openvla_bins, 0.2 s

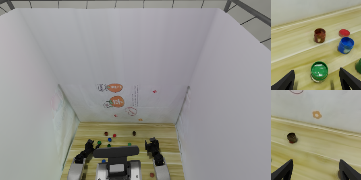R 124 438 1231, -24 -39 89, 97 -19 18, 70. L -356 487 1296, 40 -30 86, 90 31 -31, 67. Camera 1332, -1 -69 -72

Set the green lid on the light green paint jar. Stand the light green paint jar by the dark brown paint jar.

111 123 135 130 115 114 195 128 128 128 128 128 128 189
